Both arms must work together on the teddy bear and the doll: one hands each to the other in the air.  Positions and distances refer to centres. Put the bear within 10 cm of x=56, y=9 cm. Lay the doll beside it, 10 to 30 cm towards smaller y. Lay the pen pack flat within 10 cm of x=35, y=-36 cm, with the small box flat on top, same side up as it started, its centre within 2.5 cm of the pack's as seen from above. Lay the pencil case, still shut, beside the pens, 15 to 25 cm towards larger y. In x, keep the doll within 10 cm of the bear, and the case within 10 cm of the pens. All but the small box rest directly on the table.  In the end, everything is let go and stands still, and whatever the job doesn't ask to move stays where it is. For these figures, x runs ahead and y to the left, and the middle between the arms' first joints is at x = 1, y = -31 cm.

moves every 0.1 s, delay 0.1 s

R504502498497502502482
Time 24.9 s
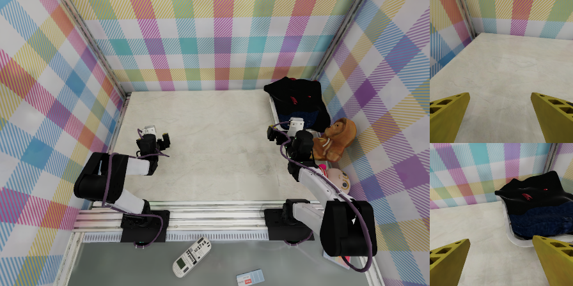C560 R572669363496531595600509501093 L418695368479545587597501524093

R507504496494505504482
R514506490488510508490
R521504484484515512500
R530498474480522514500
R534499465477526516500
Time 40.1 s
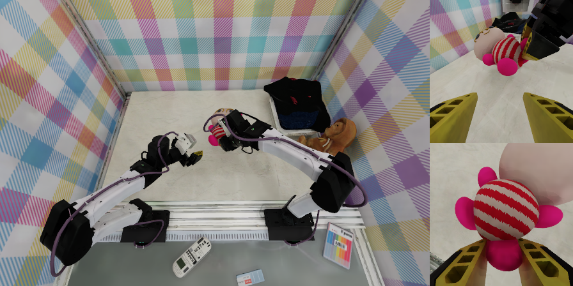C560 R509673346473587542583499556035 L477669339569540560561510422069

R497494503 L502492500
R497494503 L501495500
R497494503 L501496499
R497494503 L501496499
R497494503 L501496499
R497494503 L501496499
R498496503 L501496499
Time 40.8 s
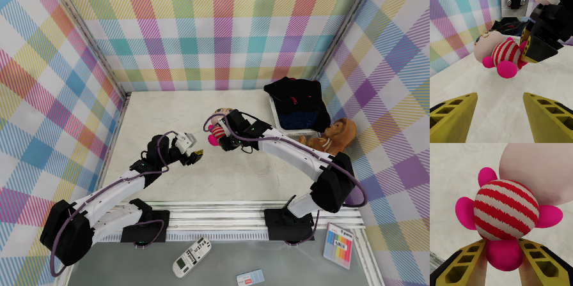C560 R509673346472586542583500556035 L478668339570539560561511422069

R499498502 L501496500
L501496500
L500497500
L500497500
L500497500
L500497500
L500498500
L500498501
L500498501
R501502499 L509501508503507499500
R501503498 L518505515506514498500
R501503498 L526510521506518498500
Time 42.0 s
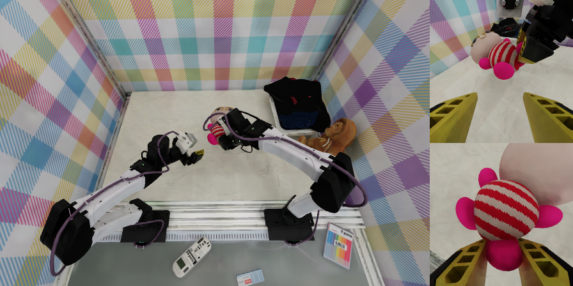C560 R508672346471586543583500556035 L480667340573537558558512419069

R502503498 L526510521506517498500
R502503498 L520500514507513497500
R502503498 L518497512506509497500
R502503498 L515499510504506498500
R503504498 L514506511501504500500
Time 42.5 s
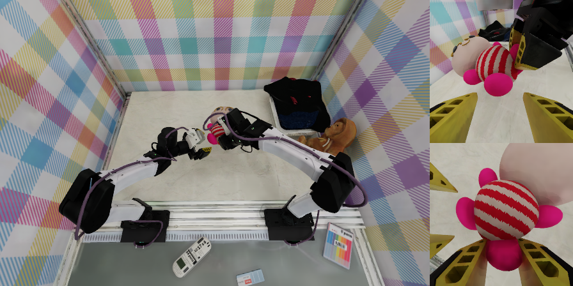C560 R508671347471585543583500556035 L489670346583533546544515411069

R502503498 L509508507
R502503498 L509509504
R502504498 L509510503498502501500
R502504498 L509511504498502501500
R502503498 L508512505498502501500
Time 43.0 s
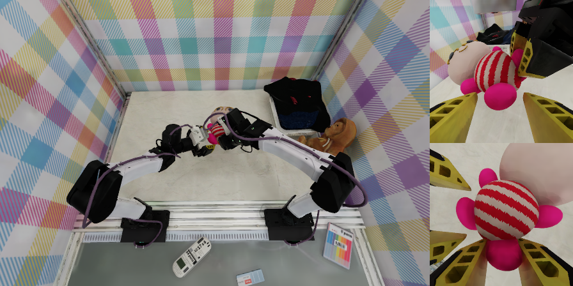C560 R508671347471585543583500556035 L493670349584531544541516410069

R502504498 L508511504498502501500
R503504498 L509511504498502501500
R502504498 L507510503497501501500
R502504498 L504510502497501501500
R502504497 L502510501497500501500
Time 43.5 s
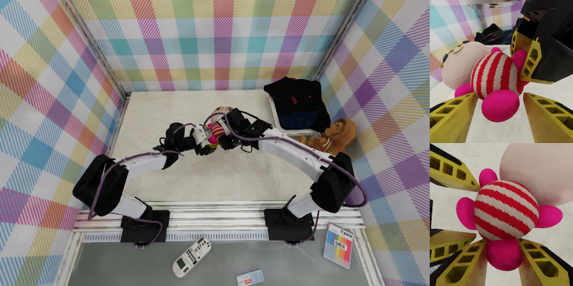C560 R508671347471585543583500556035 L496671350585531543540516410069

R502504498 L501510500497500501500
R503504498 L501510500497500501500
R503504498 L501510500497500501500
R502504497 L501510500497500501500
R502504497 L501510500497500501500
R502504497 L500510500497500501500
R503504498 L500509499497500502500
R502504498 L500508499497500502500
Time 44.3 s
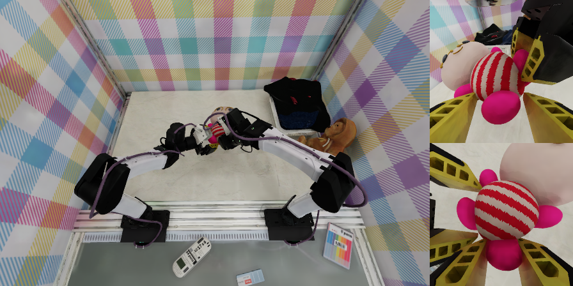C560 R508671347471585543583500556035 L496672351585530543540516410069

R502504498 L499508499497500502500
R502504497 L499507499497500502500
R502504498 L499507498497500501500
R502504498 L499507498497500501500
R502504498 L499507498497500502500
R502504498 L499507498497500502500
R502504498 L499507498497500502500
R502504498 L499507499497500501500
R502504498 L499507498497500501500
R502504498 L499506498497500501500
R502503498 L499506498497500501500
R502503498 L499506498
R502503498 L499506498
R502502498 L499505499
R502502498 L499505499
R502502498 L499505498
R502502498 L499505498
R502502498 L499505498
R502502498 L499505499
R502501498 L499504499
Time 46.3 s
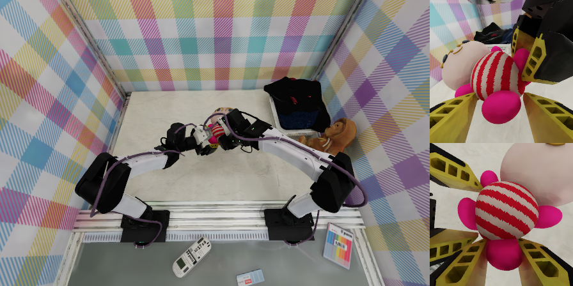C560 R508672347471586543583500556035 L496673351585531542539516409069

L499504499
L499503499
L499503499
L499503499
L499503499
L499503499
L499503499
L499503499
L499503499
L499502499
L499502499
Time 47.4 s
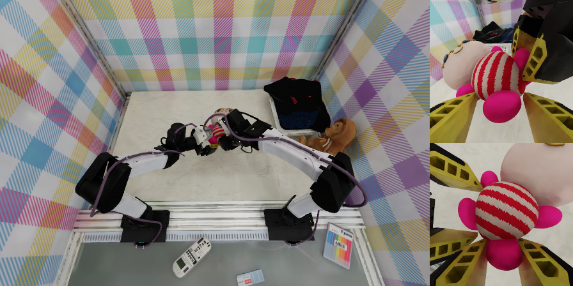C560 R508673346471586542583500556035 L496673350585532542539515409069

hold
hold
hold
R500502500499500499490 L500499500501500500460
R500505500 L500498500501500500460
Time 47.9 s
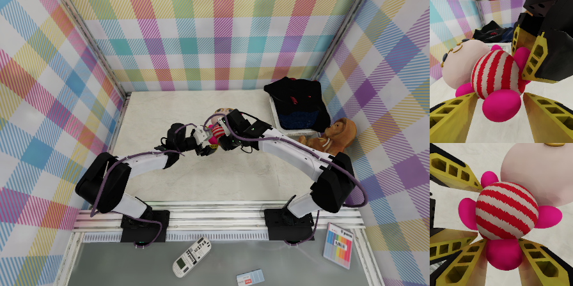C560 R509672346471586543583500555034 L496673350585533542539514409060

R498504500 L499498502502500500460
R498505499 L498498503502499500461
R498505499 L498498503502499500461
R498505499 L499498503502499500461
R498505499 L498498503
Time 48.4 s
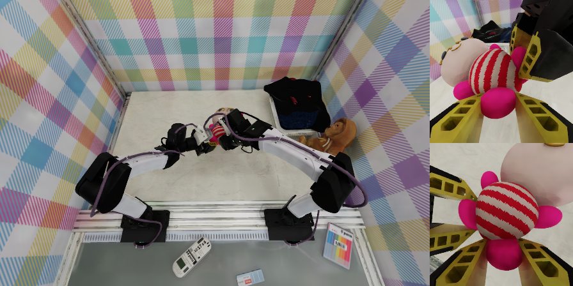C560 R509672347472586543584500554034 L497674350585533541539513409040

R498505499 L498498503
R498505499 L498498503
R498504499 L498498503
R498504499 L498498503
R498504499 L499498503
R498504499 L499498502
R498504499 L499498502
R498504499 L499498502
R498504499 L499498502
R498504499 L499498502
R498504499 L499498502
R498504499 L500498502
R498503499 L500497502
R499502499 L500496502
R499502499 L500496502
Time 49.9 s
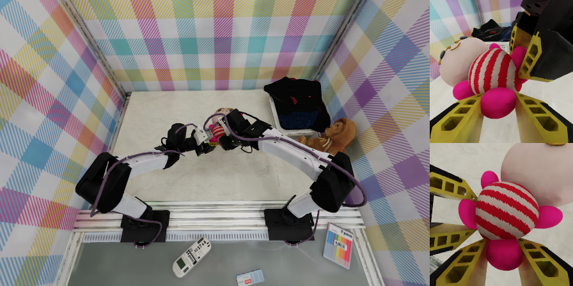C560 R509673347472586543583500555034 L496674350585534541539512409040

R499502499 L500496502
R499502499 L501496502
R499502499 L501496502
R499502499 L501496502
R499501499 L500495502
L500495502503500499490
L501495502503500499490
L501495502503500499490
L501495502503500499490
R499500499499500501517 L500494502503500499490
R499500499499500501517 L500494502503500499490
R499500499499500501514 L501494502
R502498501 L501495501
R502498501 L501495501
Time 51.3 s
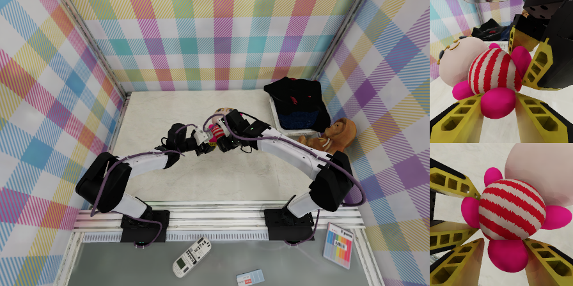C560 R508674346471587541582501557050 L496674350585534541539513409040

R502498501 L501495501
R505492499 L500494502
R507486496 L500495502
R512471489 L498496505501498499490
R517457482 L494497508501496499490
R529452480500511499531 L487499516501492499490
R538452481499520499531 L479504525500488500490
R546473490497531497517 L468511534498483502490
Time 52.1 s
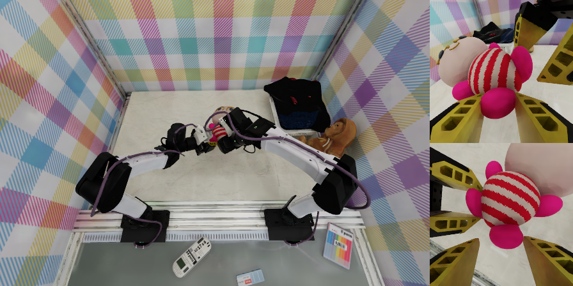C560 R511668342472588538583502556072 L496673351585532543540515410040

R552497501496540494500 L464515538496481502490
R557513508497545491500 L459516543495478502490
R560519512499549490500 L456515547496476501490
R563524511500550488500 L454513551497475501490
R564525510501550486500 L454509553498475500490
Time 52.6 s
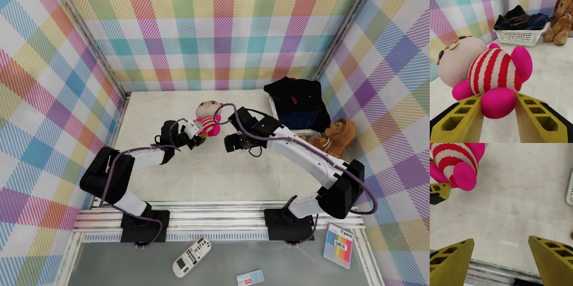C560 R523669340489592537598503522081 L481681365570538560560514421040

R565522508504550486500 L456504552499476500490
R566519506507550485500 L458502550500477500490
R567515504510549484500 L463503544500479500490
R568513502511548483500 L467506539500481500490
R569509500513548482500 L473509531500484499490
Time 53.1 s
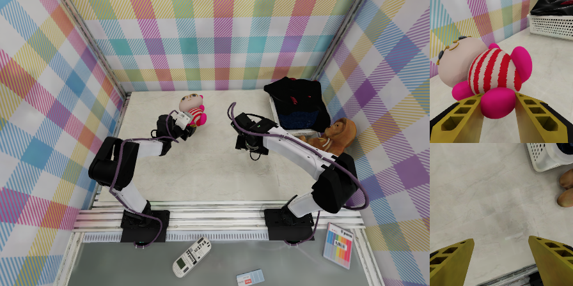C560 R541681342520592533593492465081 L464687384548542577580515442040

R570507498515547481500 L477510526500487499490
R570503495517545479500 L482510520501489499490
R570501492519544477500 L485509518502491498490
R570497490521542476500 L488509516502493498490
R569493488523540475500 L490511514502494498490
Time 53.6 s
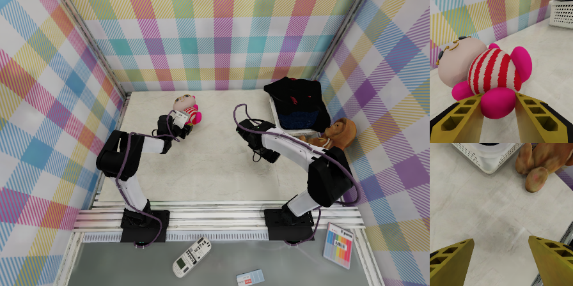C560 R557687340546585527566488426081 L460694388541544580585515449040

R574495488524536473500 L491511512502495498490
R578497489524533472500 L493512511503496498490
R573502494519524475500 L494512509503496498490
R563503502516515479500 L494514508502496498490
R547499508513507483500 L494512506502496498490
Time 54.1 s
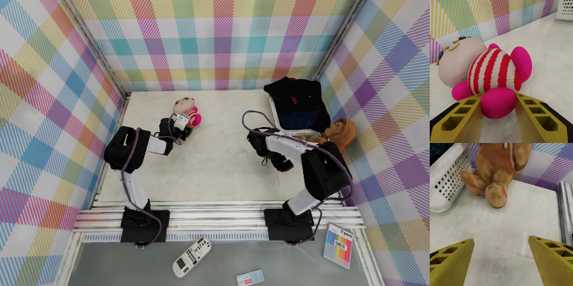C560 R580694335571569515529491405081 L459701390539544581586515450040

R536496509510503485500 L494511505501497498490
R524490509508500487500 L494509503500497498490
R518487507506499488500 L494507502499497498490
R513483506505500490500 L494506501498497498490
R510481506505500492500 L493505501498497498490
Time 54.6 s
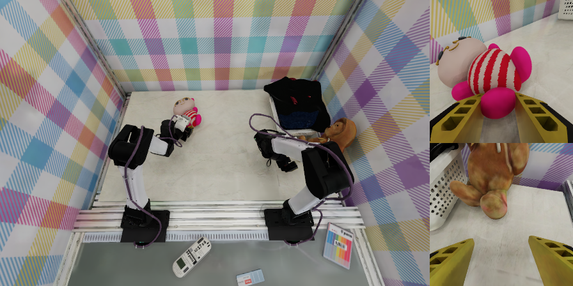C560 R587697337573566517525498403081 L459703392539541582586516451039

R510481504504501492500 L493506501498497499490
R510481504504501492500 L493506501498497499490
R510481504504501492500 L493506501498497499490
R511481504504501492500 L493506501498497499490
R510481504504501492500 L493506501498497499490
R510481504504501492500 L494506500498497499490
R511481504505501492500 L496505500498498499490
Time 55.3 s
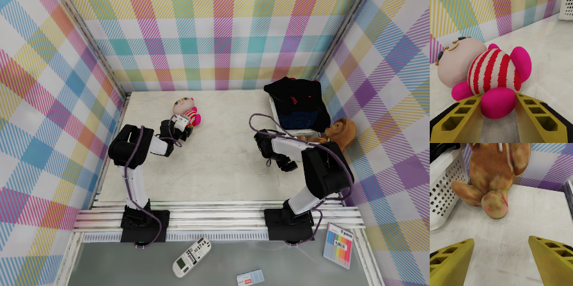C560 R586697337573566518526498403081 L458703392539540583586516452039

R510481504505501492500 L497505499
R510481504505501492500 L498505498
R510481504505501492500 L498505499
R511481504505501492500 L499505498
R511481504505501492500 L499505498
R510481504505501492500 L499505498
R510481504505501492500 L499505498
R510481504505501492500 L499505498
R510481504505501492500 L499505498
R510481504505501492500 L499505498
R510482503504501493500 L499504498
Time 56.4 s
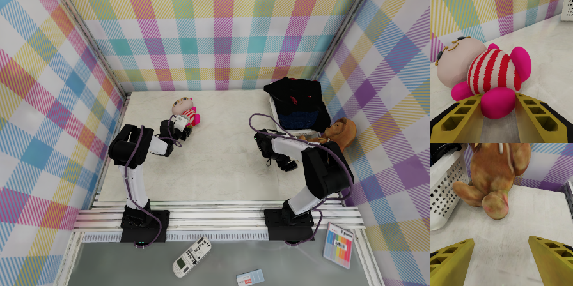C560 R587697338574565519526498403081 L458703392538540583587515453039

R509486500503501494500 L499504498
R508490498501501495500 L499504498
R506494498500501496500 L499504498
R506495497499501496500 L499504498
R505495498500501496500 L499504498
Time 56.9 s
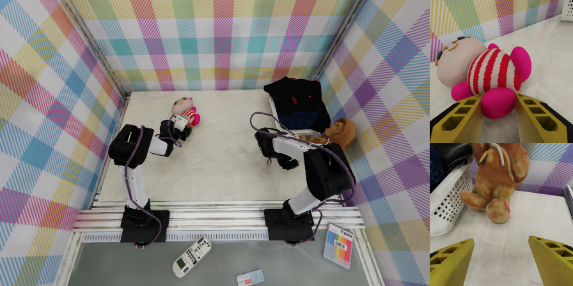C560 R588694339576562520526501403081 L457703392538540583587515453039

R505495498500501496500 L499504498
R505495498500501497500 L499504498
R505496498500501497500 L499504498
R505496498500501497500 L499504498
R505496498500501497500 L499504498
R505496498500501497500 L499504498
R504496498500501497500 L499503498
R504496498 L499503499
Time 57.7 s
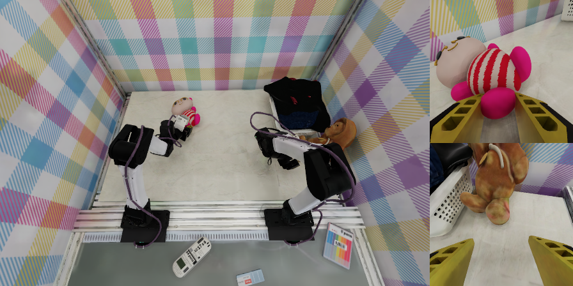C560 R588693339576561520525500403081 L457703392538540583587514453039

R503497498 L500503499
R502498499 L500503499
R502498499 L500503499
R501498499 L500503499
R501498499 L500503499
R501498499 L500503499
R501498500 L500502499
R501498500 L500502499
L500502499
L500502499
L500502499
L500502499499500500528
L500502499499500500528
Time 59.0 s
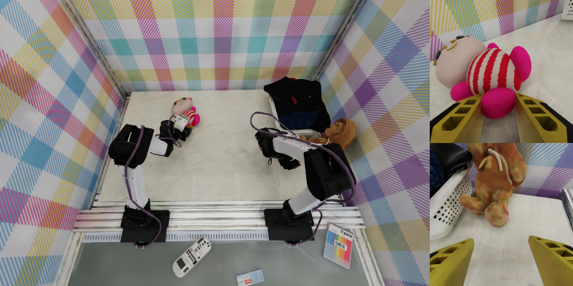C560 R589693338577560520525500403081 L457704392538541583587514453040

L500502499499500500525
L501498500
L501494502
L502494502
R507506503 L496486490
R513512506501501500500 L491479478
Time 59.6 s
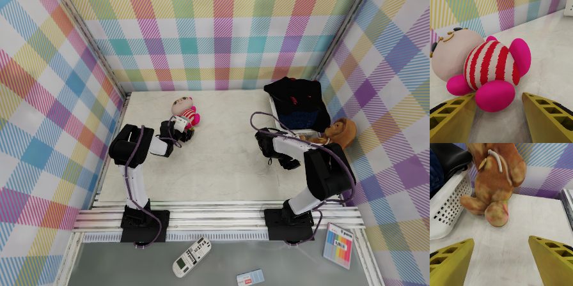C560 R589692338578560519524500403081 L457706391537544582588513454066

R518518510 L487469469503501500500
R513518509 L493458482507501499500
R512521508 L495454483509502499500
R511523509500497500500 L494458479508503499500
R513525507499497500500 L491462472506503500500
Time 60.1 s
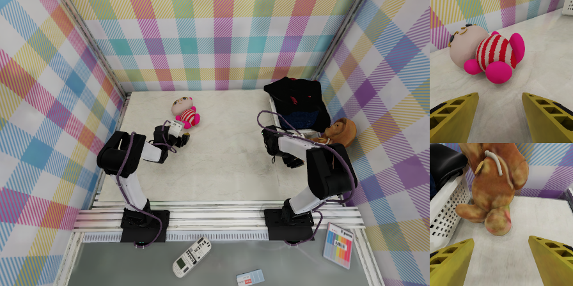C560 R595694341578560519521503402081 L451702380534546582589512456066

R511523506499497500500 L494463479506504499500
R512523507499497500500 L502469490507505499500
R512524508499497500500 L507478496506506500500
R513525507498497500500 L508485498505506500500
R507521505498496500500 L508484499505505500500
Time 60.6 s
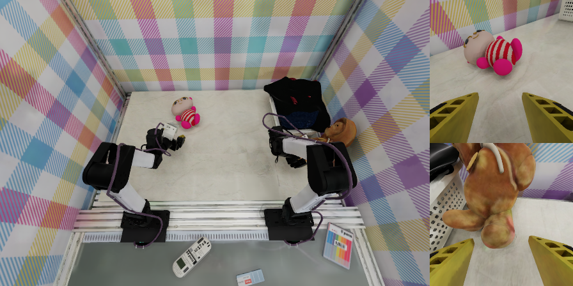C560 R601699343579559518520504402081 L447697373533545583590512458066

R505518505499496501500 L508482500506505500500
R504518504499496501500 L508482501506505500500
R505519503499497501500 L508481501506505500500
R505520502498497502500 L508481501506505500500
R504520502498497502500 L508481501506505500500
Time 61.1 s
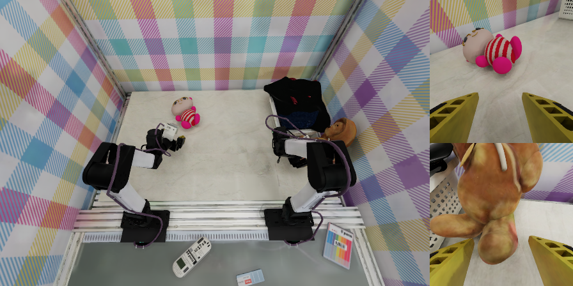C560 R605702344579558519521503402081 L447697373533546582590512457066

R504520502498497502500 L508480502507505500500
R502520501498497502500 L508479502507505500500
R500518501498497503500 L508479502507505500500
R498516501499497503500 L508479502507505500500
R497515500499497503500 L508479502507505500500
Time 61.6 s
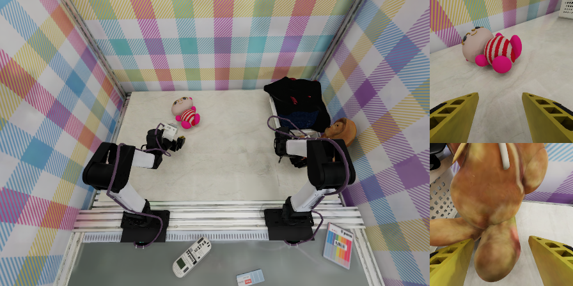C560 R607703345580557519521502402081 L447698373533547582590512457066

R496516500499497503500 L508479502507505500500
R496516499498497503500 L508481502507505499500
R496516499498497503500 L506487502505504499500
R496516499498497503500 L505492502503502499500
R496516498498497503500 L503493502503501499500
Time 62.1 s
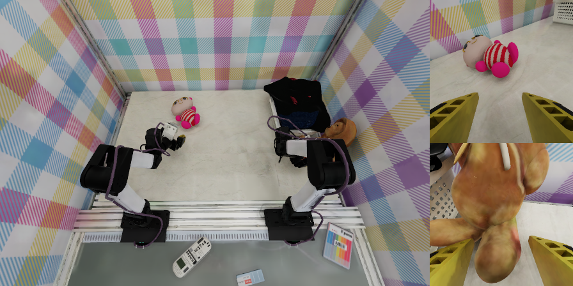C560 R607703345580557519521503402081 L448694373536544582588513455066

R496516498498497503500 L503494502
R496516498498497503500 L503494502
R496515499498498503500 L503494502
R496515499498498503500 L503494502
R496513500499498503500 L503494502
R496511501500498503500 L502494502
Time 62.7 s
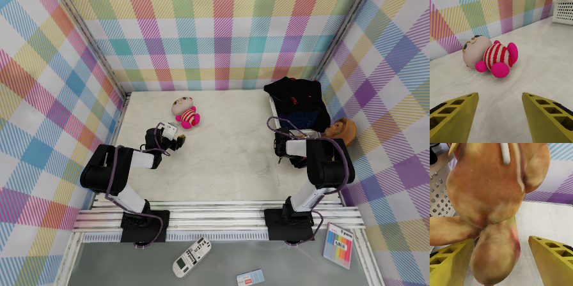C560 R607704344580557518522501402081 L448694373536543583588513455066

R496511501500498503500 L501495502
R496511500500498503500 L501497501
R496511500499498503500 L501498501
R496511500499498503500 L501498501
R496511500499498503500 L501498501
R496511500499498503500 L501498500
R496511500499498503500
R496511500499498503500
R496511500499498503500
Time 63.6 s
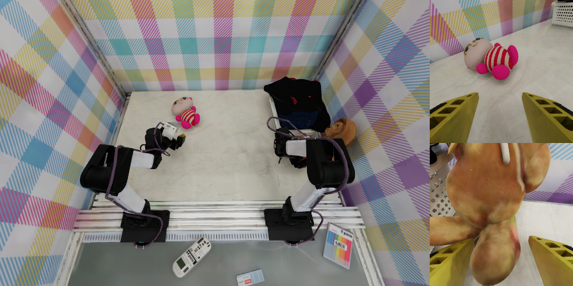C560 R607704344580558519522501402081 L448693373536542583588514455066

R497509501500498503500
R498506501
R498502502
R499501502
hold
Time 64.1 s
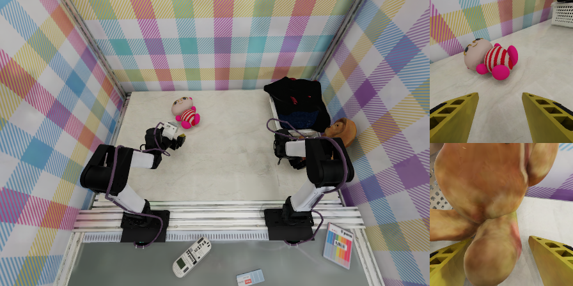C560 R607707344578560519523501403081 L448693373536542583588514455066

hold
hold
hold
hold
hold
hold
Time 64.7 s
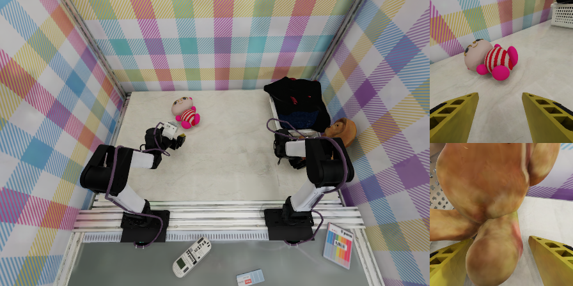C560 R607707345578560520523502403081 L448692373537541583588514455066

R500500499499500500460
R500500499499500500460
R500500499499500500460
R500500499500500500460
R500500499499500500460
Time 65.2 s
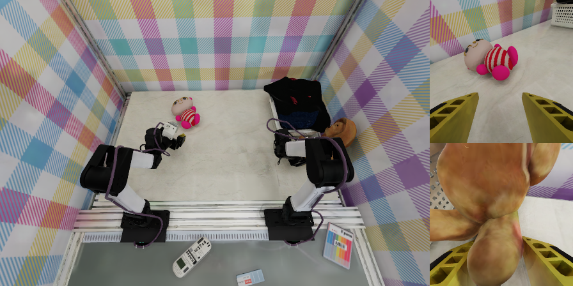C560 R607707345578560520524502403054 L448692373537541583588514455066

R500500499499500500460
R498493496
R497487493
R492471487
R489456479
R486442475
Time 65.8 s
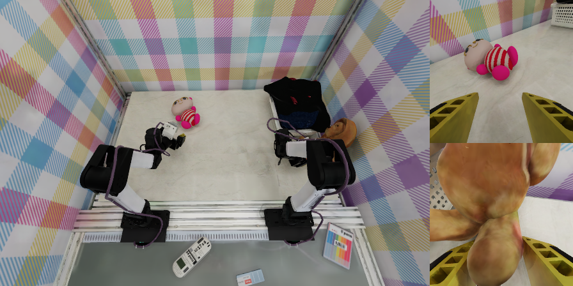C560 R605705343576561520524501403054 L448692373537541583588514455066

R486436473502501498490
R482435473500496499490
R477434474499491501490
R468441478496481504490
R461449483494473507490
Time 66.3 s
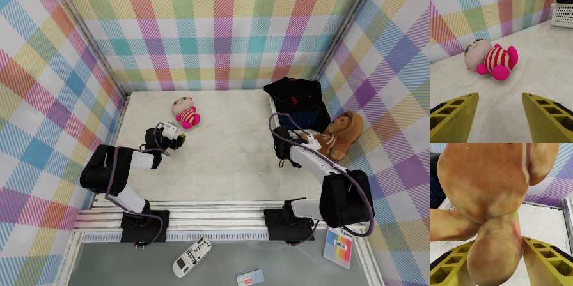C560 R596684335572564528533504406054 L448692373537541583588514455066

R455460488493467507490
R452467493493463507490
R448473499495461506490
R446475503497460505490
R442476508501460505490 L503497498500502501488
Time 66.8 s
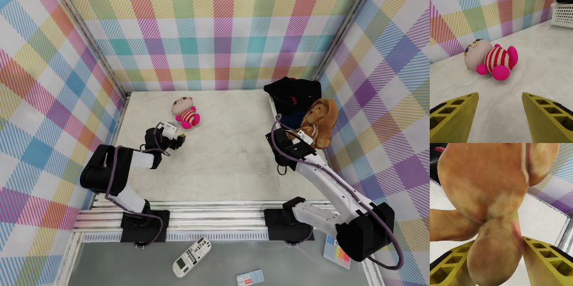C560 R577674332547574548571502429054 L448692373537541583588514455066

R440476511504459505490 L505494495500504501488
R437476515508459506490 L509488488499507501493
R433476519511459507490 L513486481498510502500
R430478521514459507490 L518484470496515503500
R428482520516458507490 L522484462495518504500
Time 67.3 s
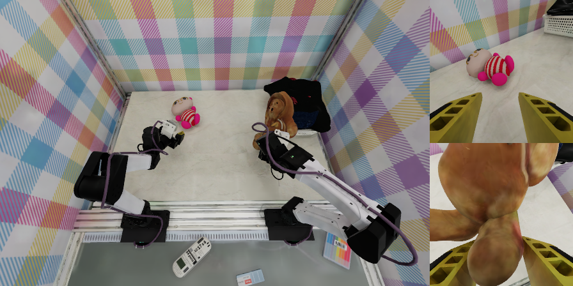C560 R555674333515578561597501474054 L450684371541537583586515451055

R427487520517458507490 L525485451494522505500
R425488520519458508490 L526488444493524505500
R420484522523457510490 L524493438492525505500
R416480522525456513490 L523497434492525505500
R420473521527460515490 L521504434491524505500
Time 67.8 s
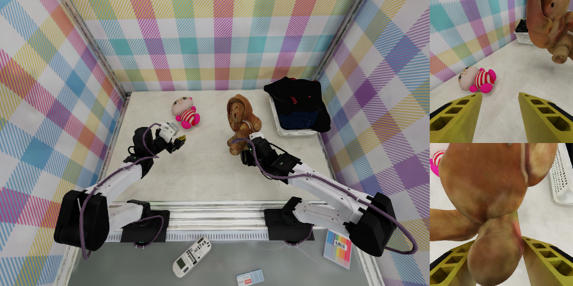C560 R533680336481574565597502526053 L458668355560533573571520433055

R424467520528464517490 L519508435491523505500
R437462517526471517490 L523516448490522504500
R447460514523477517490 L528521458490522504500
R462459512519485515490 L529527477489517503500
R472461509515490514490 L525527492491513503500
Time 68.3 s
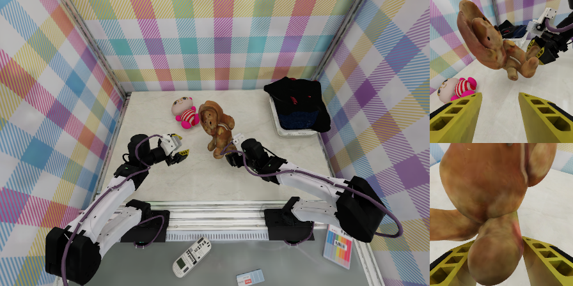C560 R515683340455563563581501558053 L467664336576534555551521417055

R484471507511495509490 L518524501493508503500
R493480506507499505490 L514516505496505502500
R494481506506500505490 L509505504500503501500
R493480506506499506490 L506500504
R493480506506499506490 L504501503
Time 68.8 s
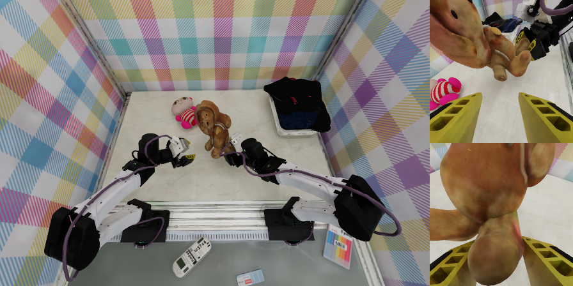C560 R513682340451560563579500561053 L472671335580540546543515411055

R492480506506499506490 L503502502
R491480505506499507490 L503503502
R491479505506499507490 L502504502
R491479505506499507490 L502504502
R491479505506499507490 L503504502
R491479505506499507490 L502504502
R491479505506499507490 L502504502
R492479506506499507490 L502504502
R492479506506499507490 L502504502
R492479505506499507490 L502504502
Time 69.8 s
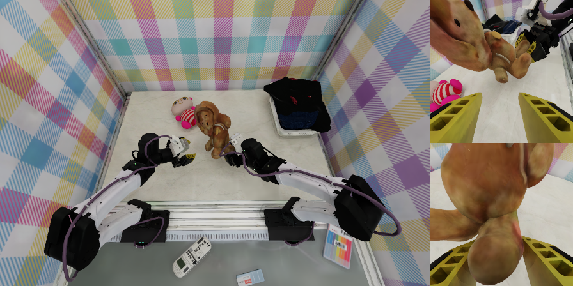C560 R513682340451560563579499561053 L472670335580539546543516411055

R491479505506499507490 L502502501
R491479505506499507490 L502499501
R492479505506499507490 L502498501
R492479505506499507490 L501498501
R492479505506499507490 L501497501
R492479505506499507490 L501497501
R491479505506499507490 L501497501
R492480505506499507490 L501497501
